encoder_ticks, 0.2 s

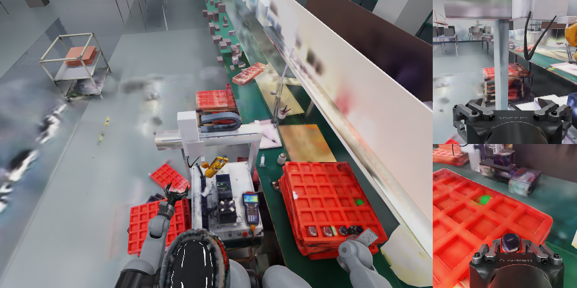R joints -2 -39 -60 126 118 -5 40, 262 -686 287, 49 -59 -64, -77 -64 0, 38. L joints 85 -78 -34 -117 -11 26 6, 540 215 192, 95 -16 -26, -17 -99 0, 102. Camera -61 -50 1282, 64 4 -76, 3 -100 -2
2023,1600,1369,3481,3395,1992,2501,38,3016,1163,1660,715,1924,2345,2111,102

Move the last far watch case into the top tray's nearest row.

2028,1580,1413,3498,3423,1958,2519,38,3016,1163,1660,715,1924,2345,2111,102
